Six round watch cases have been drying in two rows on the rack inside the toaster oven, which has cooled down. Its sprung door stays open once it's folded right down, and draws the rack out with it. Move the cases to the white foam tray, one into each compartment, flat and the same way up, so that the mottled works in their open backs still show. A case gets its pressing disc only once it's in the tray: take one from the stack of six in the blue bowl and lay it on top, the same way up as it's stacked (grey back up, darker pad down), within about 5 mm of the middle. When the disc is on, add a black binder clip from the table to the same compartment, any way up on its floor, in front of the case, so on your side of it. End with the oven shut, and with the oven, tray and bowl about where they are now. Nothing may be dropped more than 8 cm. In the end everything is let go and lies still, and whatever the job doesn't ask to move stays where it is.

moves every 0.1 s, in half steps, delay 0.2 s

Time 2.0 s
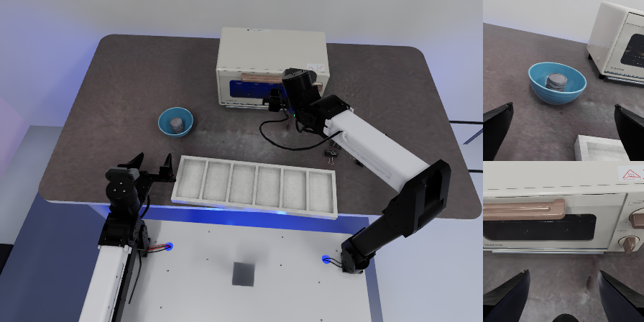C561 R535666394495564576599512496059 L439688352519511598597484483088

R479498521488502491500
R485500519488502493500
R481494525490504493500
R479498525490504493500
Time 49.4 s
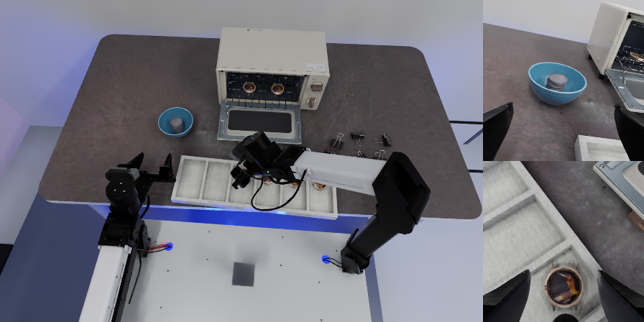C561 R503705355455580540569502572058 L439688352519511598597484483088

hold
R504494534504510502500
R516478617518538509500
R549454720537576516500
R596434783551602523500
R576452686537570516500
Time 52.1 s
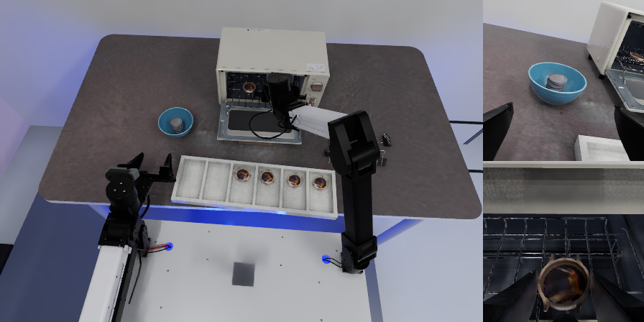C561 R537698432506546589600504491045 L439688352519511598597484483088

R496480494
R497458488
R497438480
R499426480
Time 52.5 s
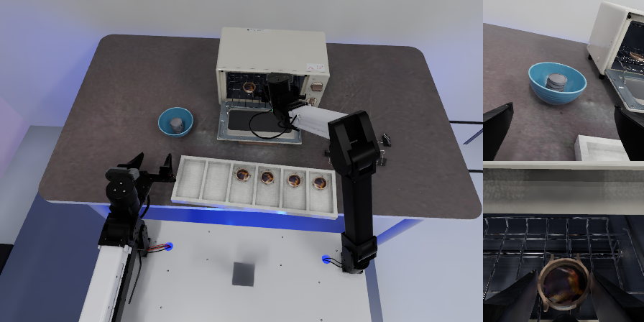C561 R536696431505547588600503493045 L439688352519511598597484483088

R501452486
R504480494
R506496498
R506494500
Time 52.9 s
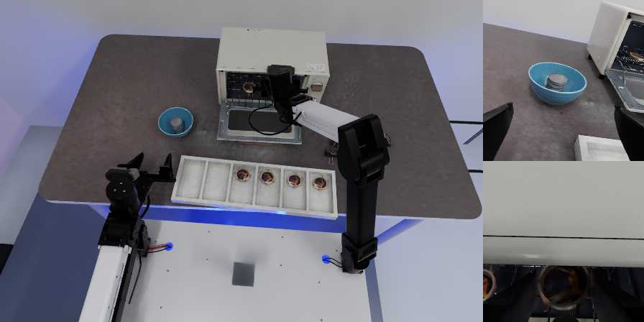C561 R535687429504546589600503494045 L439688352519511598597484483088

R506494500
R506494500
R504494500
R502494500
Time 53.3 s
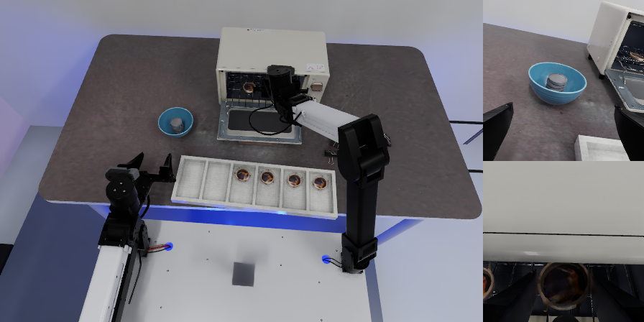C561 R535688429504546589600503493045 L439688352519511598597484483088

R502496500
hold
hold
hold
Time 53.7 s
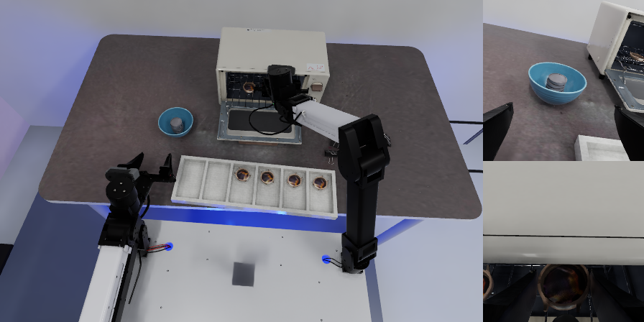C561 R536687429505546589600503493045 L439688352519511598597484483088

hold
R479506487498492500490
R421522448490470497490
R348542390482442493490
R295560326475416489490
R292570276471404487490
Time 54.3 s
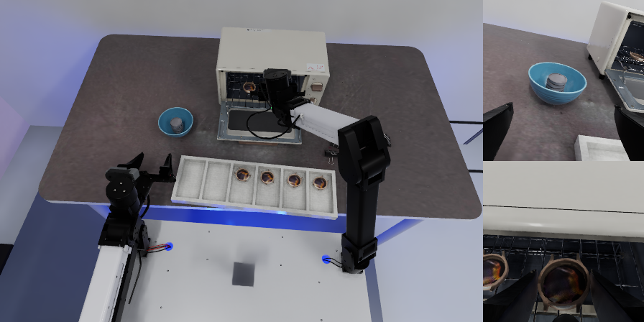C561 R523690420493550586600502508045 L439688352519511598597484483088

R323570253473402487490
R368562256477408487490
R413548294482424491490
R453530364488450495490
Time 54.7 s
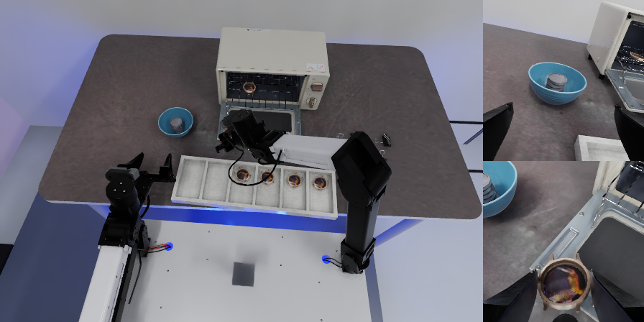C561 R488704374451566558577501564045 L439688352519511598597484483088

R483512441494476498490
R497504484498492498490
R500500496
hold
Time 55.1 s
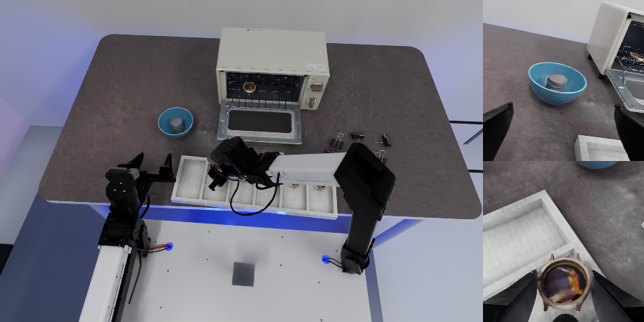C561 R482707358443570543562503578045 L439688352519511598597484483088

R498500496
R498500498
R498500498
hold
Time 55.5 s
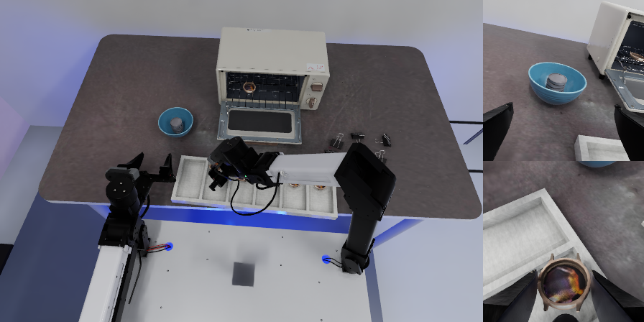C561 R482707358443570543562502578045 L439688352519511598597484483088

hold
hold
R498524498
R496548498
R498554498
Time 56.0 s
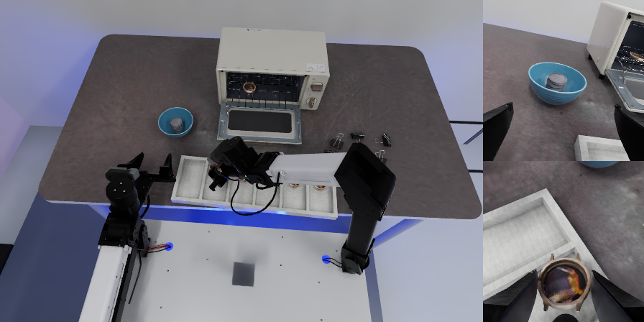C561 R482708358442570542561503579045 L439688352519511598597484483088

R498540500
R496518502
R498508502
R500506500500500500514
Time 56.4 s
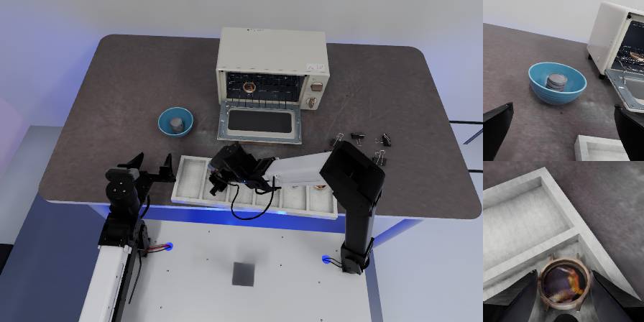C561 R481716357443570542561503579045 L439688352519511598597484483088

R500504500500500500508
R500482500500500500510
R502458498
R500438500
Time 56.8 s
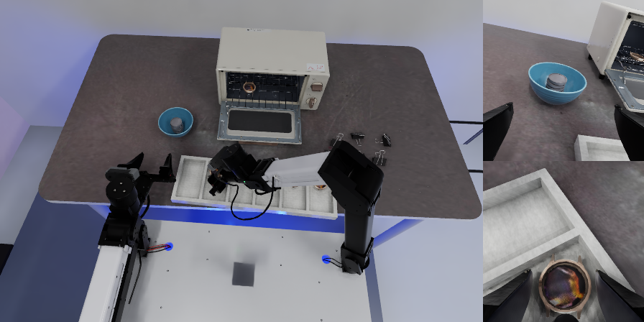C561 R481715357443570542561503579055 L439688352519511598597484483088

R500434498
R504464496
R504490496
R504506496
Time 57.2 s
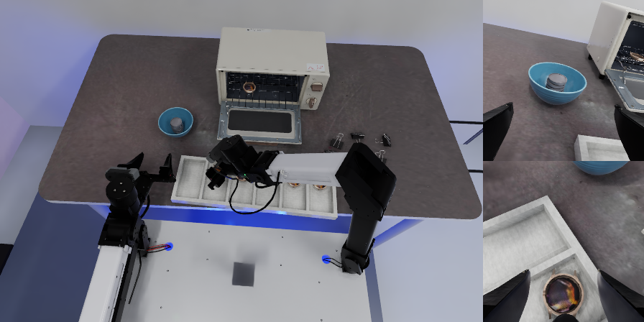C561 R481704358441569543561503579058 L439688352519511598597484483088

R502504498
hold
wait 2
L503504518492512508462
L508508534487522517462
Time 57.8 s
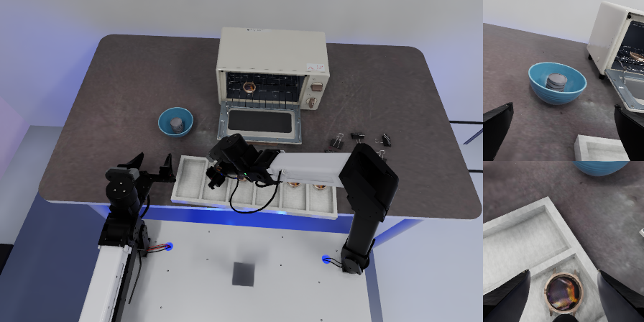C561 R481704357442570542561503579058 L439688352519511598597484483088

L514490543491532522476
L517472549497536524495
L517478549495536524500
L515484549491536524500
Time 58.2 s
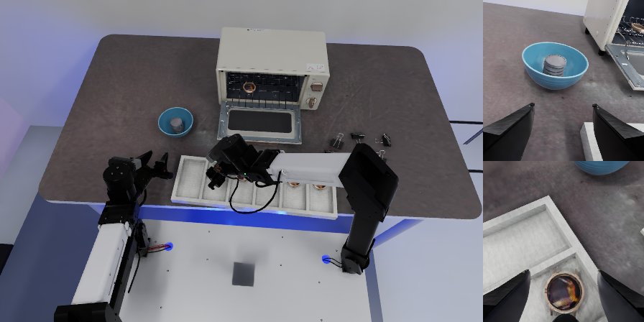C561 R481704357442570542561503579058 L439693359531528591595491470050

L512488547489536525500
L512494545487534525500
L512500545485534525500
L512502545485534525500
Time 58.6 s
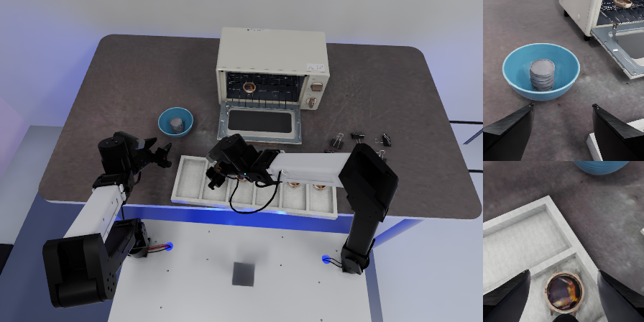C561 R481704357442570542561503579058 L440691368544542579587500451050

L512502543485536525500
L512502541483536523500
L512502541483536523500
L512504539481534523500
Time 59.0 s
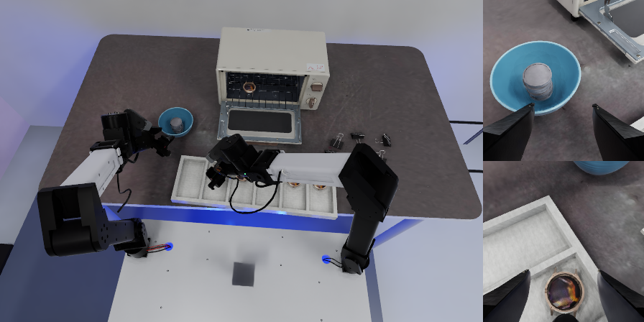C561 R481704357442570542561503579058 L441692377552558563575506434050

L512506539481534523500
L510508538481532523500
L505506522489522515500
L505504518489520513500
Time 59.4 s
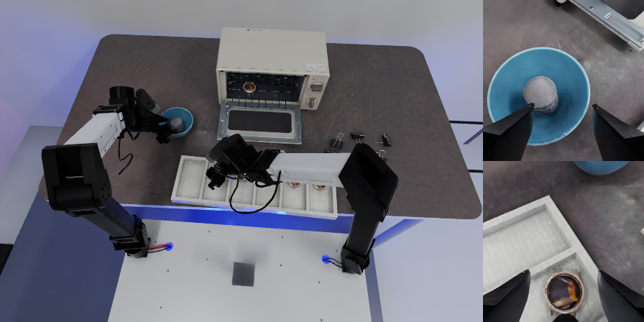C561 R481704357442570542561503579058 L442693387554572544558507419050

L505500524489520513500
L507502524489520513500
L505502514491514510500
L503502512492510508500
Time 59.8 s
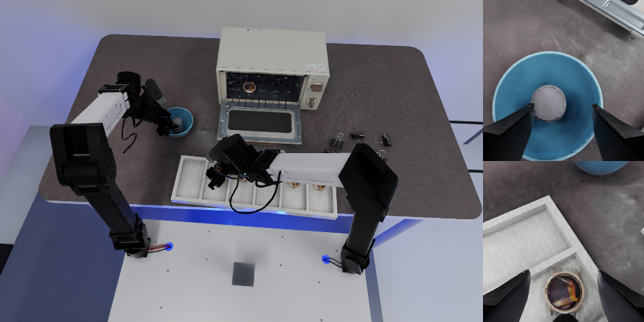C561 R481704357442570542561503579058 L443693391552579533548506412050

L503500514494510506500
L505500514492512506500
L505500514492512506500
L505500514492512506500
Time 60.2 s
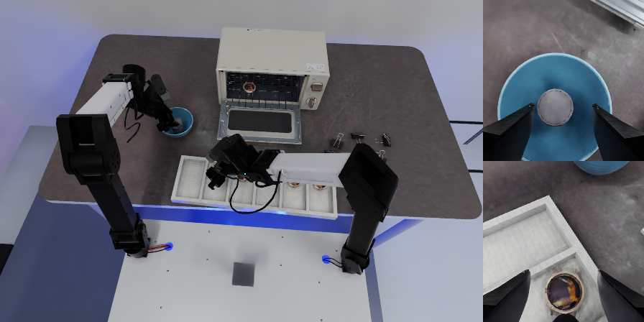C561 R481704357442570542561503579058 L443694394549583527542504409050

L505500510494508504500
L504500504496504502500
hold
hold
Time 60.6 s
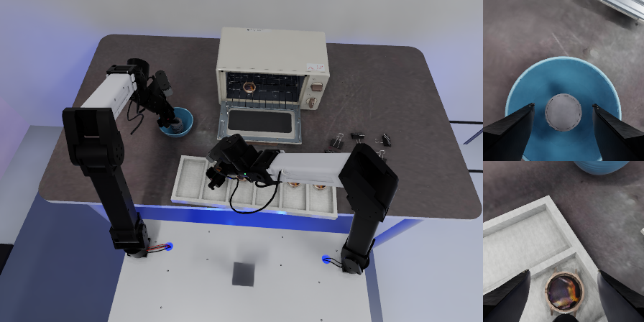C561 R481704357442570542561503579058 L443694396548585522537504407050

L502498502
L502498502
hold
hold
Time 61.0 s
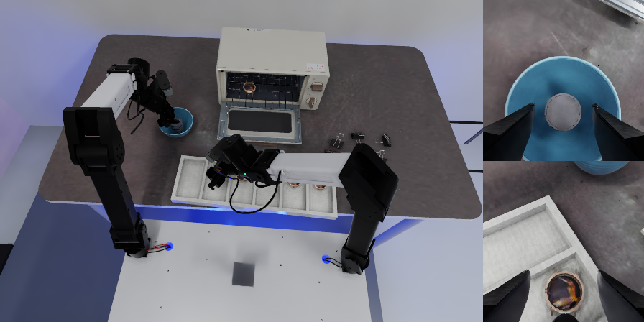C561 R481704357442570542561503579058 L443694396547585522537503407050

hold
hold
hold
R503496520502506502500
R510486576508526504500
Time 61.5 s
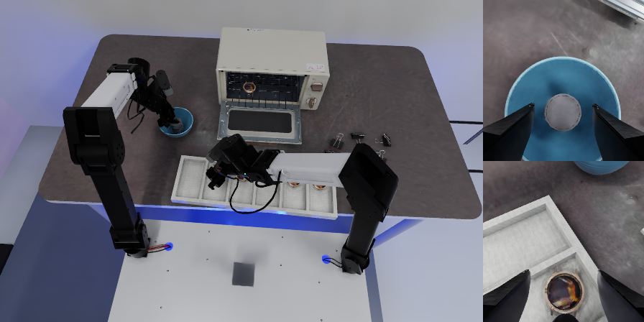C561 R481704357442570542561503579058 L443694396548585522537503407050

R524470649516554507500
R548456706525578511500
R580452728529590515500
R607450723529594517500
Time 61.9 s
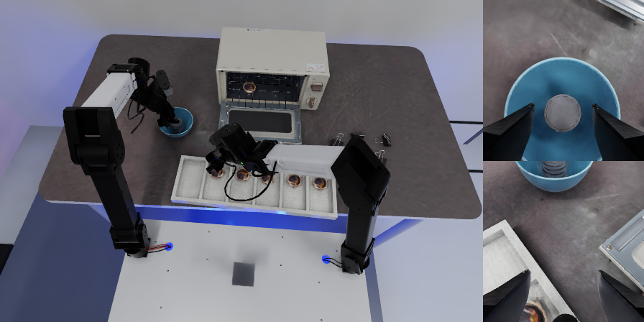C561 R485701381455564562580499559058 L444694396548585521537503407050

R620454692529588517500
R612462647525572515500
R577476588518548509500
R534486536508522506500
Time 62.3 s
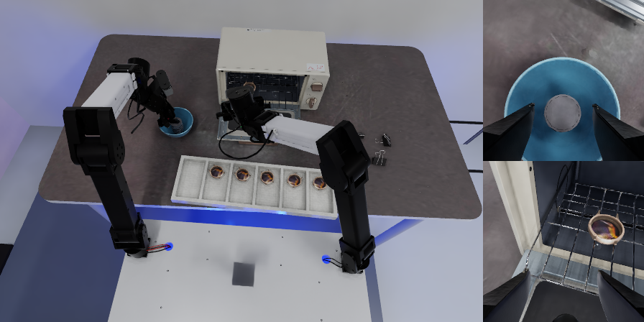C561 R507693418492548587600501508058 L444694396548585521537503407050

R506494510504506502500
R500496504
hold
hold
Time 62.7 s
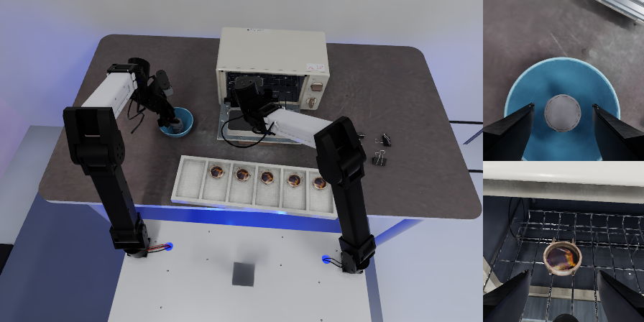C561 R511691423499545589600503499058 L444694396548585521537503407050

R499512520502504500500
R498524538502506500500
R500532544
R504528542500506500500
R502520536
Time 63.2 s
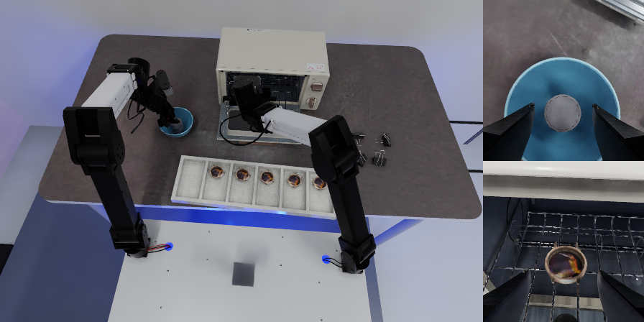C561 R510695428501544590600503497058 L444694396548585521537503407050

R502518532
R503512520498500500474
R502506506498498500474
R500502500498498500486
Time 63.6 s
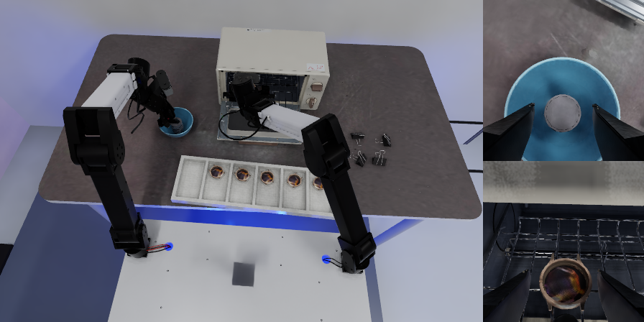C561 R511698434503544590600504495047 L444694396548585521537503407050

R500502500498498500488
R500502500498498500488
R500502500498498498488
R500480494
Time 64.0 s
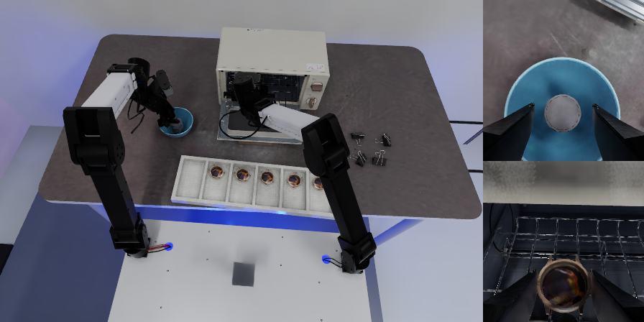C561 R511698434502544590600504495045 L444694396548585521537503407050

R499456488
R499438482
R495428478
R497454484
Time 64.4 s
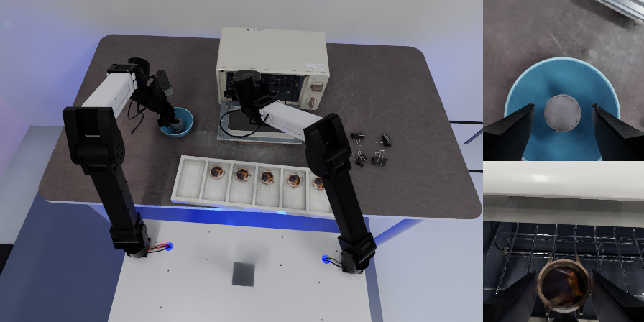C561 R511693432502546589600503496045 L444694396548585521537503407050

R500482494
R504496500
R504496500
R504494500
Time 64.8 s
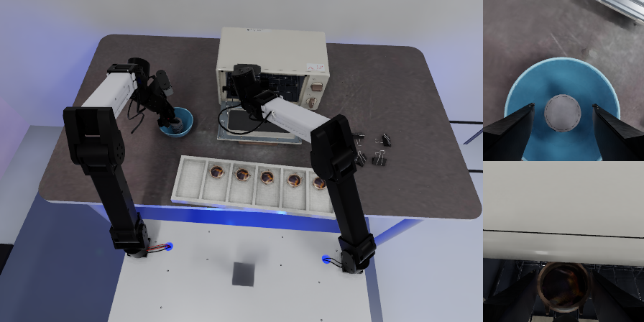C561 R510688430501546589600503497045 L444694396548585521537503407050

R504496502
R502496502
R500496500
R500496500
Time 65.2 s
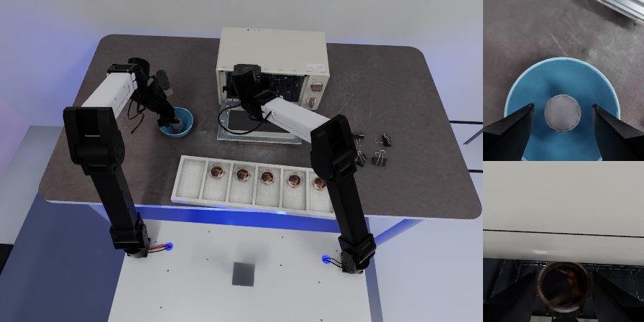C561 R511688430502545589600503496045 L444694396548585521537503407050

hold
hold
R467506478498490500490
R391532411486462495490
R306564316469424490490
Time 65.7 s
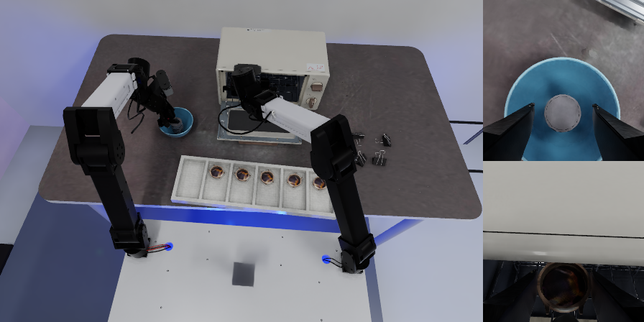C561 R510688430502545589600503497045 L444694396548585521537503407050

R346550352474438491490
R352558309471428487490
R372568260467420484490
R396552307473436487490
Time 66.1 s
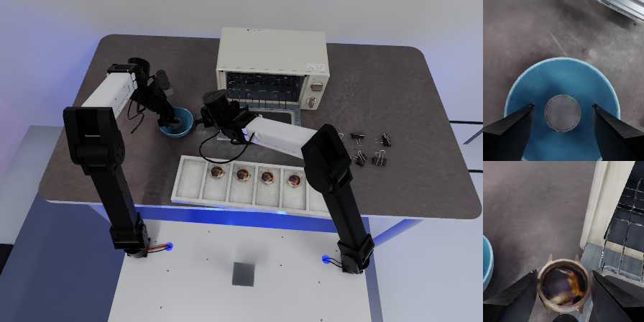C561 R481697401472559576594500534045 L444694396548585521537503407050

R421542316477440489490
R472530379486462491490
R480520415490472493490
R490508466494488498490
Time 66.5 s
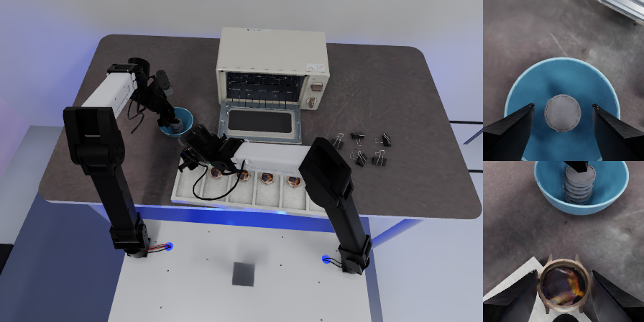C561 R463706364452572550573502568045 L444694396548585521537503407050

R506502502
R504502502
hold
hold
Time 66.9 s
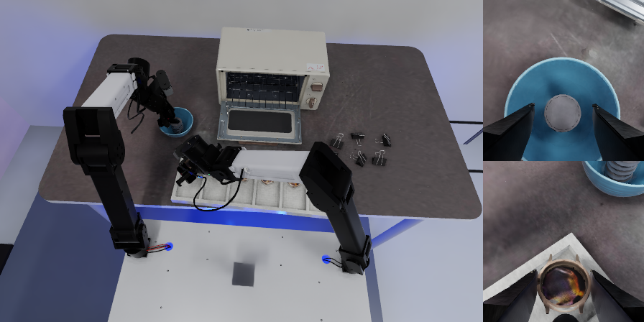C561 R462707360450573546570502572045 L444694396548585521537503407050

R504516494
R506532492
R504536494
R498532498
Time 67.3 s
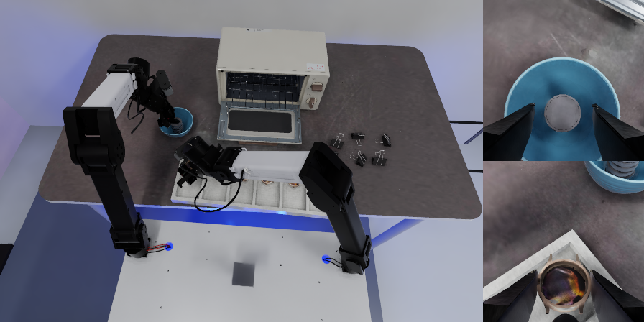C561 R463710359450574546570503572045 L444694396548585521537503407050

R496522500
R496512500
R498504500500500500514
R498504498500500500508
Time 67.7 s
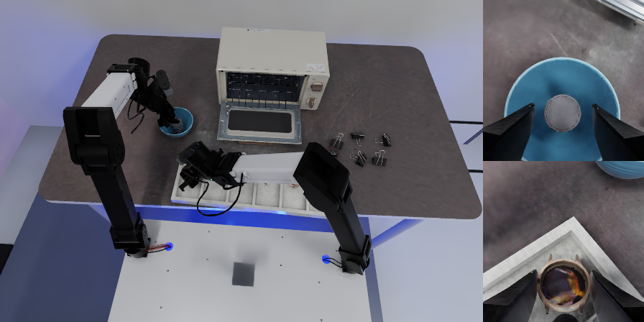C561 R463713359450573546569503572045 L444694396548585521537503407050

R500484498500500500510
R502462496
R513448487
R525446479
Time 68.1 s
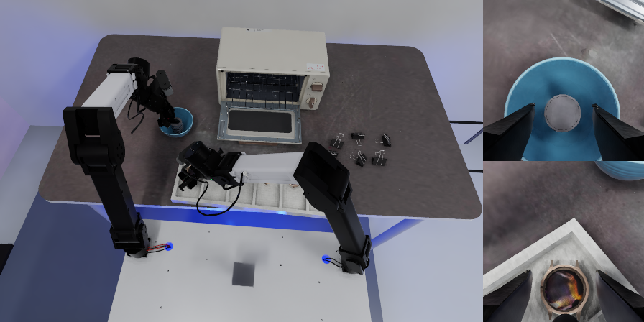C561 R463711358450574546569503572057 L444694396548585521537503407050

R535454470
R536458468
R525476481
R512492493
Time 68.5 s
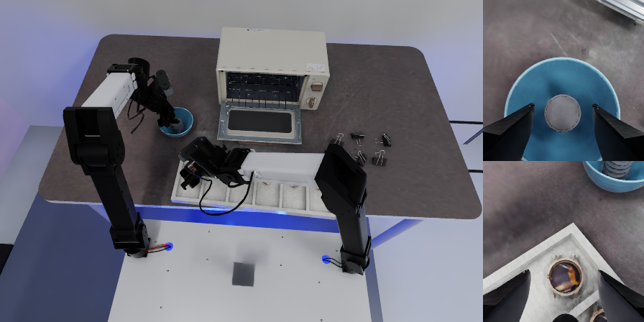C561 R467700354449573545569503572058 L444694396548585521537503407050

R508506500
R506504500
R504502500
R504502502
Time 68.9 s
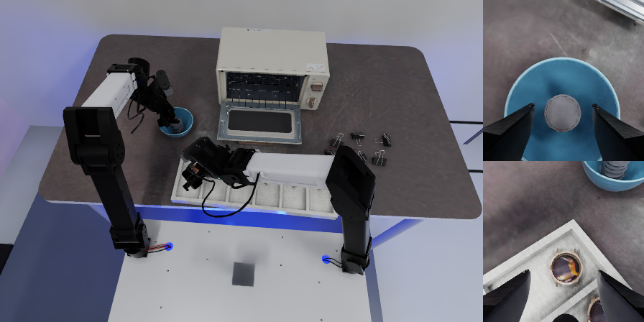C561 R469699353449573545569503572058 L444694396548585521537503407050

hold
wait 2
R517500511500506500500
R558500541502522500500
R618500576504542502500
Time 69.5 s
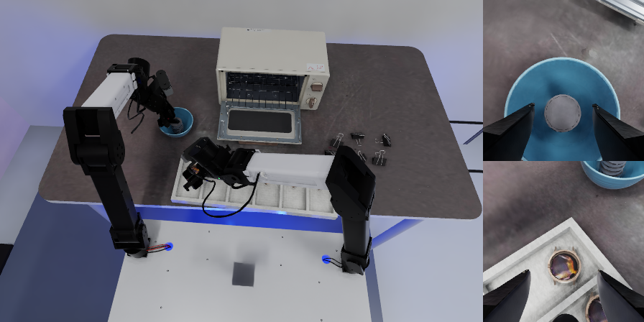C561 R470700353450574546570503571058 L444694396548585521537503407050

R671500599506560504500
R707502598508572506500
R724504577510578505500
R723508549512576507500
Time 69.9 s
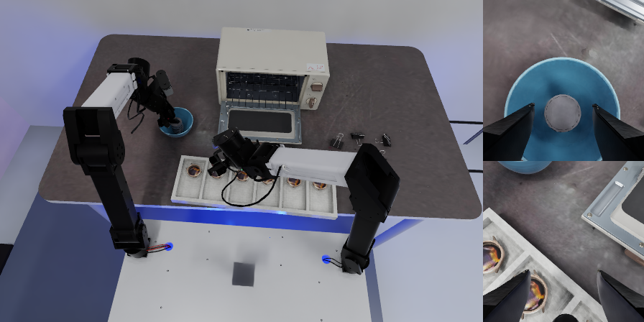C561 R501701368470573562590501543058 L444694396548585521537503407050

R701510524514570507500
R659508508512556505500
R596502501510536503500
R540496502506516504500
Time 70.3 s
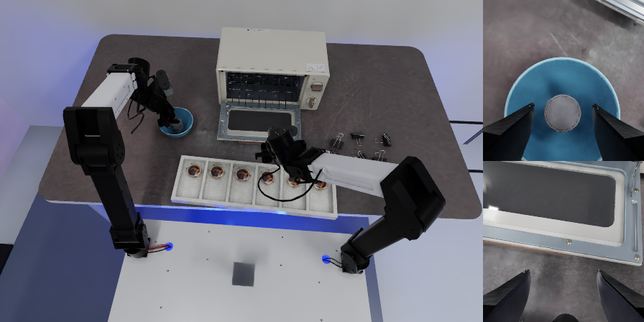C561 R541704373500568573600502499058 L444694396548585521537503407050

R508494502
R500494502
R500496502
hold
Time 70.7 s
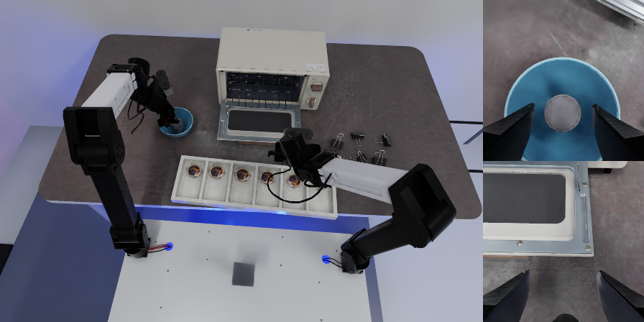C561 R546704373504566575600503492058 L444694396548585521537503407050

hold
R500524506500500500460
R501552512500500500460
R501564518500498500466
R497558522502498502485
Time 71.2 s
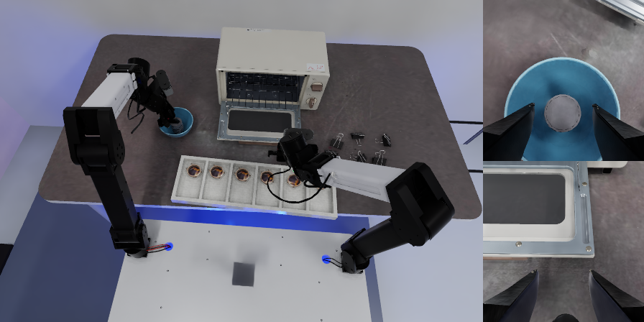C561 R547709374505566575600503491024 L444694396548585521537503407050

R496532532502498502495
R496512540
R496474534
R497454520
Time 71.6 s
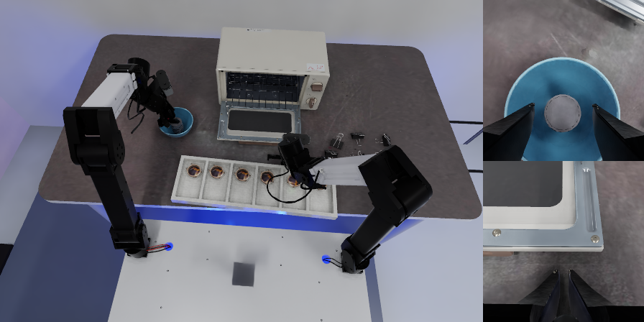C561 R547716380505566575599503490008 L444694396548585521537503407050

R499440512
R499426518
R497420528
R498418536506500502500
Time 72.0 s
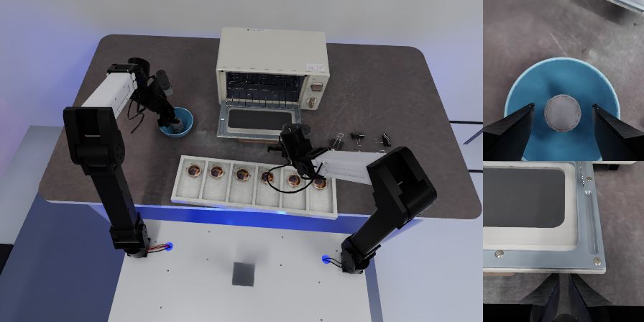C561 R547708381504568573600502492008 L444694396548585521537503407050

R500422544506500502500
R502428544
R504438546
R502444548
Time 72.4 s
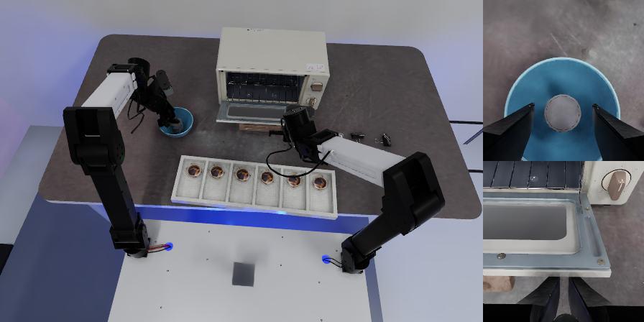C561 R547694389504566575600503492008 L444694396548585521537503407050

R503452550
R503456552
R505462556
R503466560
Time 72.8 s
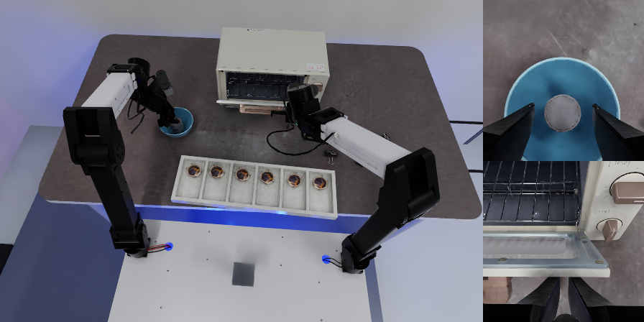C561 R547683399504566575600504491008 L444694396548585521537503407050

R503476554
R500486544
R500496536
R500498532
